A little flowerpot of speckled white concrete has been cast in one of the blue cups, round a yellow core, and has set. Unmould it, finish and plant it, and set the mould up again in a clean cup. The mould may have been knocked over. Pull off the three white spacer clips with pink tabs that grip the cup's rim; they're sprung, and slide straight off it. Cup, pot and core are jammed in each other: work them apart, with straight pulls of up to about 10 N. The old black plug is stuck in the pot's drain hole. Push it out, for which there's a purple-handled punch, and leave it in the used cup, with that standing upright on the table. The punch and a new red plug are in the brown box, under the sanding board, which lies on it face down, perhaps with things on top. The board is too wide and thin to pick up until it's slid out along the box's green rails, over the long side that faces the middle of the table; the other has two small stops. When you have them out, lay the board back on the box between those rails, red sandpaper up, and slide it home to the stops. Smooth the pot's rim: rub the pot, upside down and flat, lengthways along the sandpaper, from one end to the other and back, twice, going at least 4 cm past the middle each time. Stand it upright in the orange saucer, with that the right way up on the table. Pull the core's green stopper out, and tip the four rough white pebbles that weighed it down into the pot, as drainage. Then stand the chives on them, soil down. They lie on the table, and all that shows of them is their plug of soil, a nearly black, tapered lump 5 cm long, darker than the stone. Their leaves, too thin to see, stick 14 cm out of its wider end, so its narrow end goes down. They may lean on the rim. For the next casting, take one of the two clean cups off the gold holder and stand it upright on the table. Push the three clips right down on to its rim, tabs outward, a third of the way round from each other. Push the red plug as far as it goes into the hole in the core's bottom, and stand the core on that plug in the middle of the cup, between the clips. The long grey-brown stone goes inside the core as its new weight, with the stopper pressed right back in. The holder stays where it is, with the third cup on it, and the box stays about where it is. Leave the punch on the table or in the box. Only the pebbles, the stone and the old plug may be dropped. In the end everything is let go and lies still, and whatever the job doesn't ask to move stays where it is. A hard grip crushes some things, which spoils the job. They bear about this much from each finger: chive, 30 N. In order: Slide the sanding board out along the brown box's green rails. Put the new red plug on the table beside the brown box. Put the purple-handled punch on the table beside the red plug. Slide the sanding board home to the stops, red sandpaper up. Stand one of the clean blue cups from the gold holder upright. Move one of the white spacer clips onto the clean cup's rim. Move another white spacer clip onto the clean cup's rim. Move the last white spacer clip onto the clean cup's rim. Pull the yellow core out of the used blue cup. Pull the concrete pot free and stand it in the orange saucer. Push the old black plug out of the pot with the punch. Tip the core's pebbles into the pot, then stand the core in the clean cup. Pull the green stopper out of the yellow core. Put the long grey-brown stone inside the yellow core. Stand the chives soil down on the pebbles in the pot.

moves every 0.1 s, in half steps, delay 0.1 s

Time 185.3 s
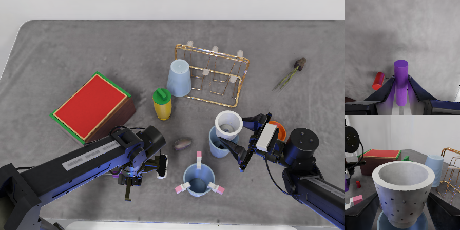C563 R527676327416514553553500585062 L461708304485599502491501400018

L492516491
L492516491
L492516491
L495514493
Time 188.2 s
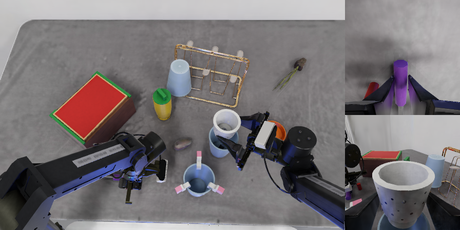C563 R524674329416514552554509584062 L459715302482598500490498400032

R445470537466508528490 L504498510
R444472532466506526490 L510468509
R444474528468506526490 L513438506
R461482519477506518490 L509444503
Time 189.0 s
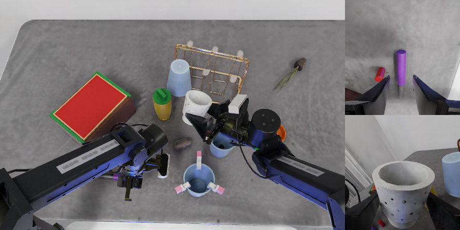C563 R505667337415510552550550571062 L462700303484599503490501401034

R446478507477502520490 L473432509525502502500
R448480505479502518490 L472434513526502500500
R448484503477502518490 L472434513526502500500
R445488501475502518490 L472432513528502499500
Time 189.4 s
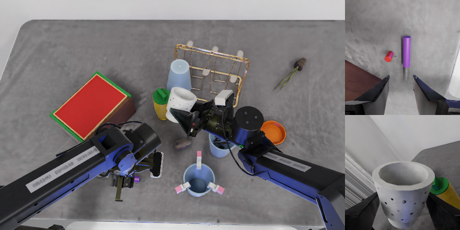C563 R494664338414508551543565563062 L458688304485598516488514402034

R447486501477500518490 L474434514526502500500
R449488496477500518490 L476430514524502500500
R448488494477500518490 L478426512524502500500
R448488492477500518490 L480424511524500500500
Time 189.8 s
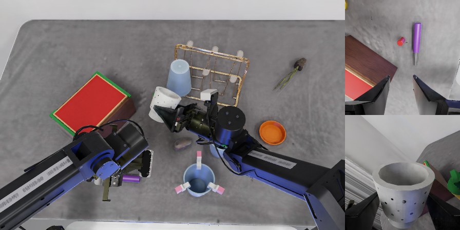C563 R482662337413506550534580550062 L453674306486594532487531406034

R448488494477500518490 L478424512524500500500
R448488494477500518490 L478424512524498498500
R452490492476500516490 L477426510524498498500
R450490490473500519490 L475426510524498498500
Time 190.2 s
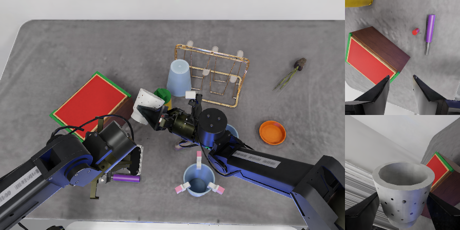C563 R473660335412504548526588539062 L450662307487589543488542410034

R444492491469500521490 L471424511526498498500
R460496492476500516490 L479444510522498498500
R463494494474500516490 L489472508512498500500
R455490497471500521490 L497490505
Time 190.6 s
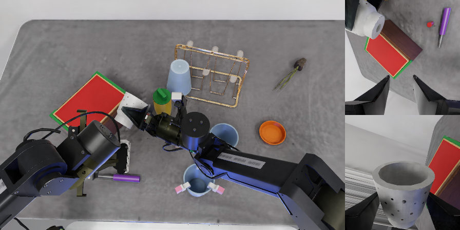C563 R463659333412503547515596523062 L446651308488583554489553416034

R448494494465500522490 L499492504
R451498496463500522490 L499492504
R458496503462502525490 L499492506
R463498506462502525490 L499492506
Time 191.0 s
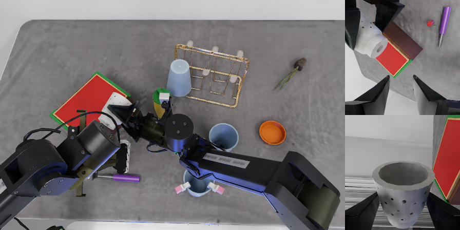C563 R453658332411501546500600498062 L446651308487583554489553416034

R467498510462502525490 L499494504
R469496511463502524490 L501496504
R472498515463504524490 L500496502
R474500516464504526490
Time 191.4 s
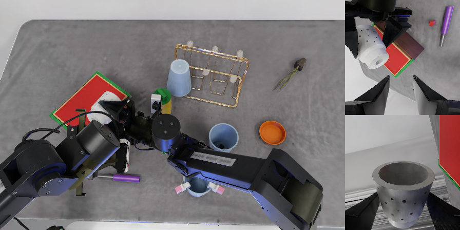C563 R447658334412499548485595474062 L446650309487583555489554416034

R477502520464504526490
R482500523464504526490
R484496525464504526490
R486498527464504528490
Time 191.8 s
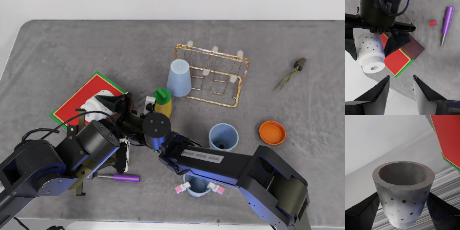C563 R443658337414497550470583453062 L446650309487582555490554417034

R489502530464504528490
R491506534464504528490
R496504537466504528490
R498502539466504530490
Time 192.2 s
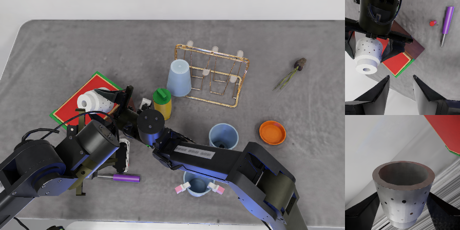C563 R440659343416495554456564437062 L446650309487582555490554417034

R501502540466504530490
R503504542466504530490
R505508544467504532490
R507510543467504532490
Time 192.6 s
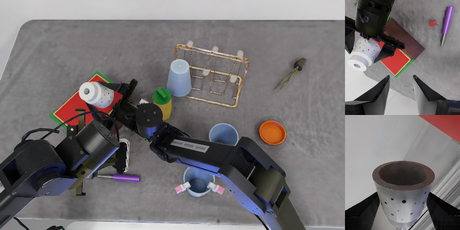C563 R440660349418492557446543428062 L446650309487582555490554417034

R509512545467504532490
R512512547467506532490
R513520544471504531490
R512528538476504526490
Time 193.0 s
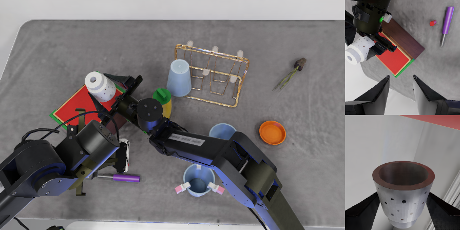C563 R442663359423489562437513424062 L446650309487582555490554417034

R511526531481502521490
R505522517490502512490
R503518508497502507490
R500518502
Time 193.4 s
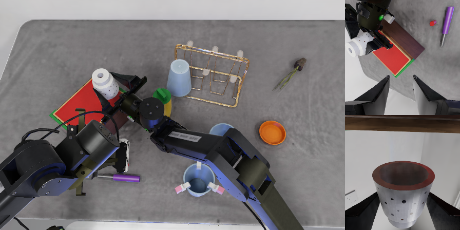C563 R443668362424488564435502424062 L446650309487582555490554417034

R500520502
R502520502
R502518502
R502518502
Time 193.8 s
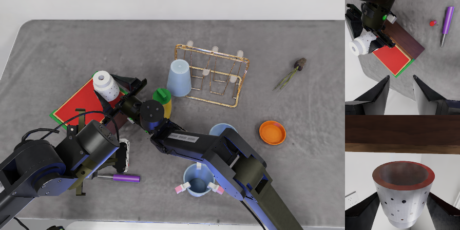C563 R443670362424488564435502424062 L446650309487582555490554417034

R502520502
R502516502
R502510502
R502506502
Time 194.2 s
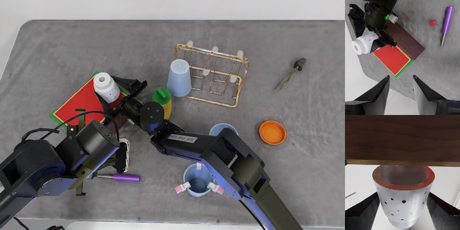C563 R443672362424488564435502424062 L446650309487582555490554417034

R502506502
R502506502
R502504502
hold
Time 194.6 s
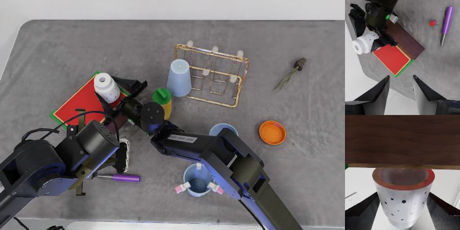C563 R443673362425487565435501424062 L446650309487582555490554417034

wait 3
R500510500500498502490
R498518500
R496522499
R495516497
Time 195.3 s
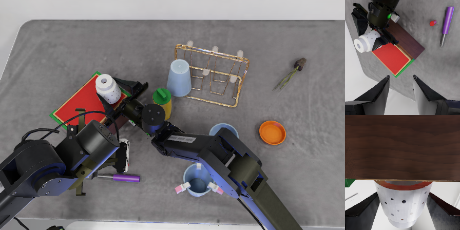C563 R444677363425488565435501424062 L446650309487582555490554417034

R495506497
R495506497
R495508497
R495510497
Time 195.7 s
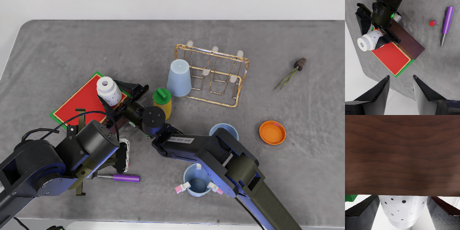C563 R444678363425486565435501424062 L446650309487582555490554417034

R496510499
R496510499
R494510499
R494510499
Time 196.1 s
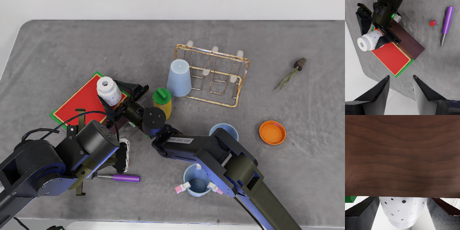C563 R444678363425485565435501424062 L446650309487582555490554417034

R496510499
R495510497
R495510497
R496510499
R496510499
R498508498
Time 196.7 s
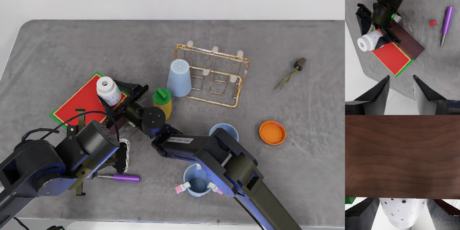C563 R443678363425485564435501424062 L446650309487582555490554417034

R498508498
R498508498
R498508498
R498506498
R498506498
R498506498
R498506498
R500504498
R500504498
R500504498
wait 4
R490504487
R480506475
R462506454
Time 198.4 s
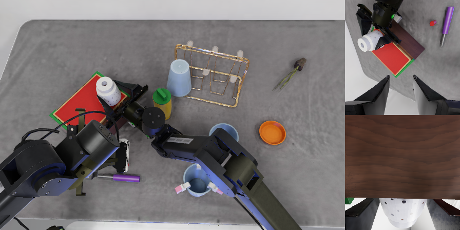C563 R443678362425485564435501424062 L446650309487582555490554417034

R450504441
R463504458
R465506461
R465506461
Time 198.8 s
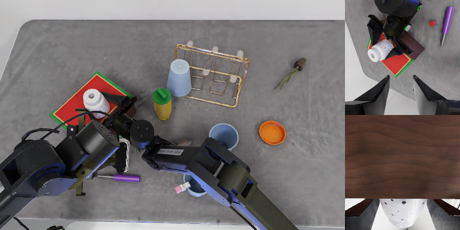C563 R435678352424485564436501424062 L446650309487582555490554417034

R467504463
R462504456
R465506461
R473506470
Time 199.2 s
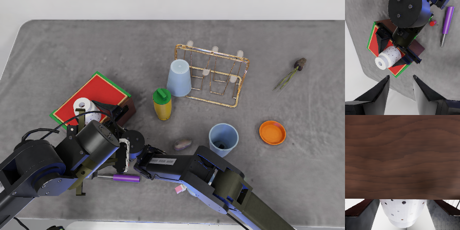C563 R429678345424485564435501424062 L446650309487582555490554417034

R478506477
R490506491
R498504500
R510504513
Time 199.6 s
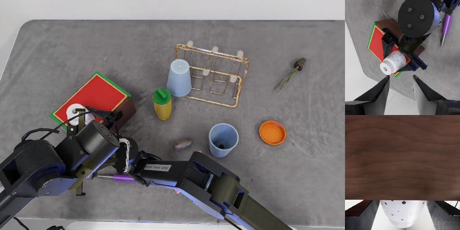C563 R425678341424485564436501423062 L446650309487582555490554417034

R520506525
R536506547
R554504570498506498490
R551506564498510498490
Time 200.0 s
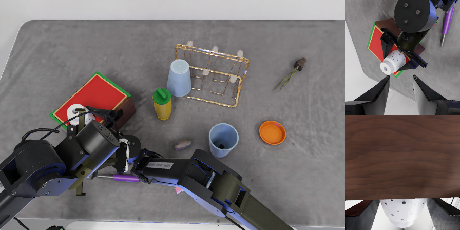C563 R427678342420484558441501419062 L446650309487582555490554417034

R559506577498514498490
R562504581498514498490
R556504572498514498490
R559506573498516498490
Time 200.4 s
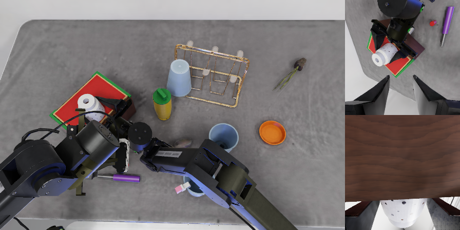C563 R434678352420485558441501419062 L446650309487582555490554417034

R556506570498514498490
R549504563498514498490
R546504557498516498490
R534506543498514498490
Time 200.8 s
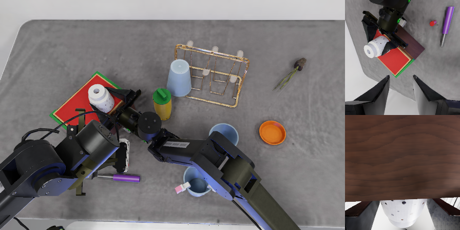C563 R439678358420484558441501419062 L446650309487582555490554417034

R526506532498514498490
R513504518498514498490
R503504508498514498490
R488506490498514498490
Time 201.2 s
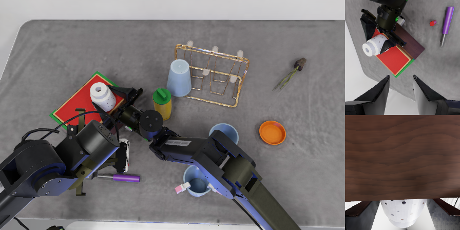C563 R439678358421485559440501420062 L446650309487582555490554417034

R470506466498510498490
R472506468
R465506457
R460504454
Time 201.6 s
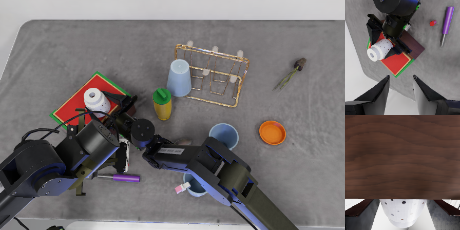C563 R435678353424485563436501423062 L446650309487582555490554417034

R467504463
R463506458
R466506463
R473504470
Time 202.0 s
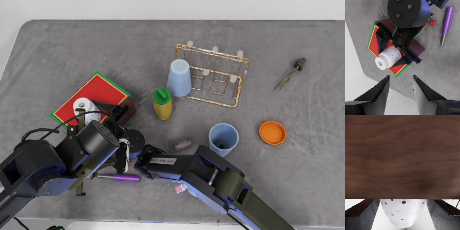C563 R428678344424485564436501423062 L446650309487582555490554417034

R480506475
R490504491
R498504500
R509506515
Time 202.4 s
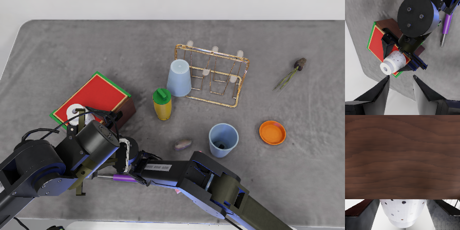C563 R425678341424485563436501423062 L446650309487582555490554417034

R519506527
R538504546
R556504570500506498490
R552504566500512498490
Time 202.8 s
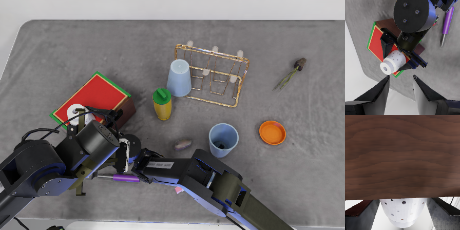C563 R426678342420485558441501419062 L446650309487582555490554417034

R555504572498516498490
R554506568498514498490
R552506566498514498490
R547504561498516498490
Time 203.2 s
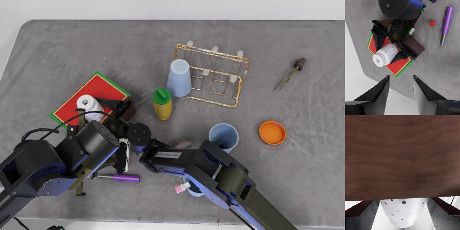C563 R432678349420485558442501419062 L446650309487582555490554417034

R544504556498516498490
R539506550498514498490
R541506552498514498490
R541504550498514498490
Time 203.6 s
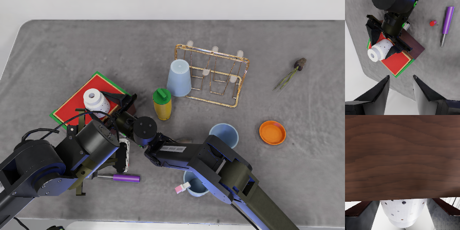C563 R436678354420485558441501419062 L446650309487582555490554417034

R538506546498514498490
R534504543498514498490
R534504543498514498490
R534504545498516498490
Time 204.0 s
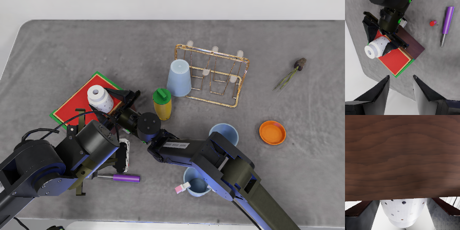C563 R438678356419485557442501419062 L446650309487582555490554417034

R536504545498516498490
R531506541498516498490
R529504538498516498490
R526504534498516498490
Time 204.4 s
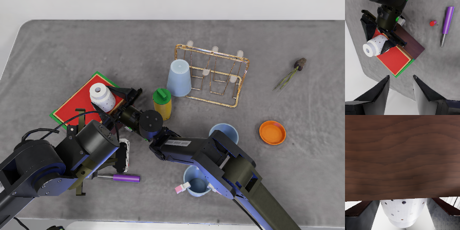C563 R439678357420485558442501419062 L446650309487582555490554417034

R526506534498516498490
R526504534498516498490
R526504534498516498490
R523504531500514498490
R515506520500510498490
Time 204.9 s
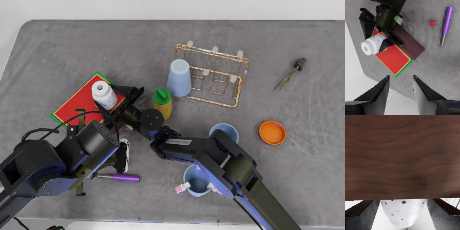C563 R441678360422485561439501421062 L446650309487582555490554417034

R507504507
R502504502
hold
hold
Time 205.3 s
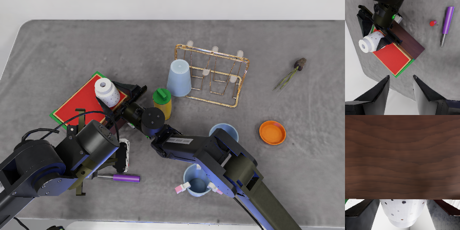C563 R442678362424485563436501423062 L446650309487582555490554417034

R500470500
R500436500
R500410490505498495490
R500384476515494495490
R497372456531490491490
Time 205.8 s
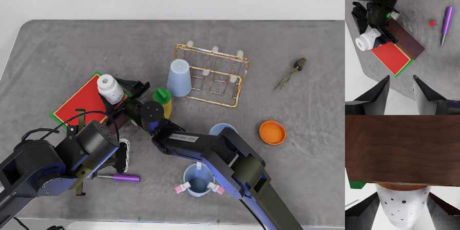C563 R445676364426497567433503426062 L446650309487582555490554417034

R494370440540486485490
R495386432541486481490
R496396430541484481490
R503400431543484481490
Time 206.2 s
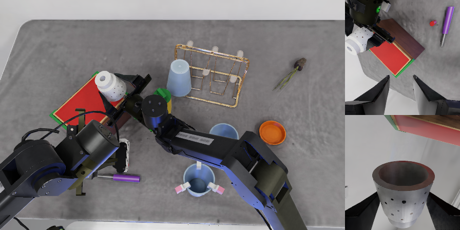C563 R448665358425502566437526427062 L446650309487582555490554417034

R507400432543484481490
R511402433544484483490
R511406433544482483490
R516412435546482482490
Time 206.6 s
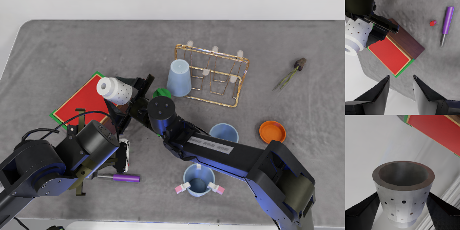C563 R453659350423508564448551431062 L446650309487582555490554417034

R519416434546482482490
R524420437546482482490
R525422441544482483490
R530428446544482485490
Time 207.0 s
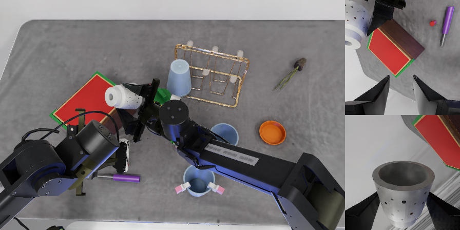C563 R461655341422514561468575442062 L446650309487582555490554417034

R534432450544482485490
R538438457546482484490
R540440463546482484490
R544446470546484484490
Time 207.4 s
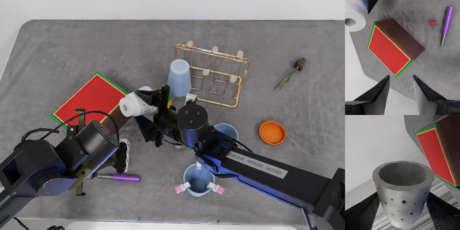C563 R471655336422519560485587453062 L446650309487582555490554417034

R545448476548484484490
R548454484548484484490
R549456490548484484490
R548458496548486486490
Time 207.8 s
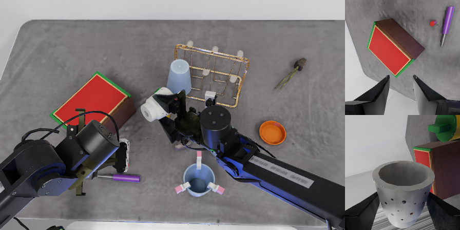C563 R486659336425525562509596472062 L446650309487582555490554417034

R547460502548484486490
R524450498540484495490
R522448500540486497490
R531452503544484495490
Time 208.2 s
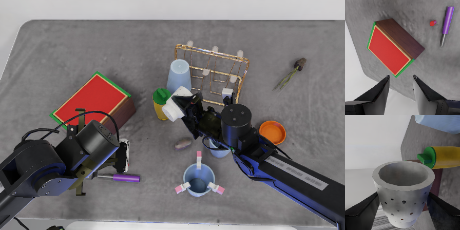C563 R496664338427527563524596486062 L446650309487582555490554417034

R530450507542486495490
R530448509542486495490
R532450509545484492490
R530452509544486495490
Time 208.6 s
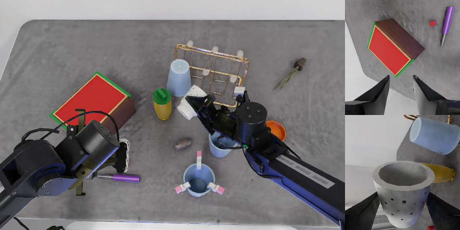C563 R506668342430529565535594496062 L446650309487582555490554417034

R530452507545486492490
R534454509547484490490
R530454509545484491490
R530454507545484489490
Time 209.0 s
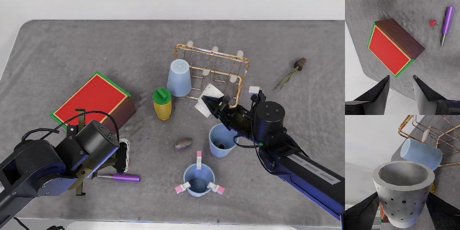C563 R518672345433529569546589508062 L446650309487582555490554417034

R536458506546484486490
R530458507545484489490
R531458505546484486490
R535460502550482484490
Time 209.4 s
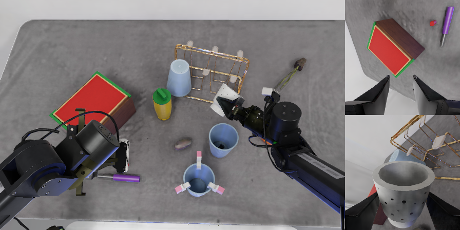C563 R529676347435528571556581519062 L446650309487582555490554417034

R529456501546484486490
R528458499546482484490
R534460498549482480490
R526460498546484482490
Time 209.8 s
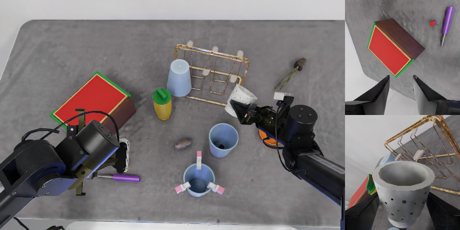C563 R542680348438527574566568531062 L446650309487582555490554417034

R526460496547482480490
R535464492551482477490
R523462494543484481490
R523462492545482478490
